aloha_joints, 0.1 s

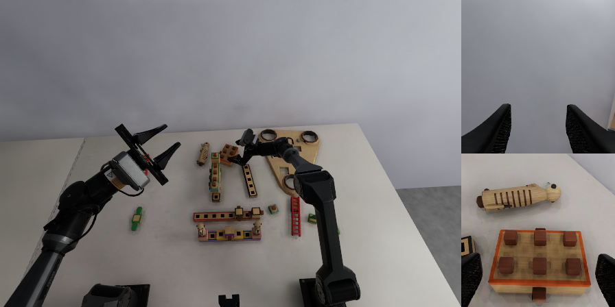R joints 8 148 -112 71 49 -105, 563 -53 63, 33 80 -49, 92 -39 0, 95. L joints -8 62 -53 74 -46 -25, 280 109 476, 60 -78 16, -40 -47 -79, 46. Camera -96 -35 887, 62 0 -79, -3 -100 -3
[-0.144, 1.088, -0.932, 1.290, -0.797, -0.440, 0.46, 0.132, 2.577, -1.947, 1.244, 0.861, -1.828, 0.95]

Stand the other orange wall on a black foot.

[-0.144, 1.088, -0.932, 1.290, -0.797, -0.440, 0.46, 0.152, 2.611, -1.988, 1.232, 0.830, -1.801, 0.95]
